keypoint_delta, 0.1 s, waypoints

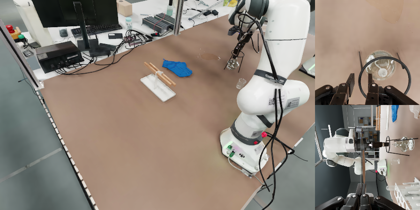R 863 534 1273, -58 0 -81, 0 100 0, 3. L 580 650 1037, 0 100 -1, 63 0 77, 27. Camera 774, 5 76 65, 100 -7 0

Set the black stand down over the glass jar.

R498501499501504499501495499 L498472500498500496503501503
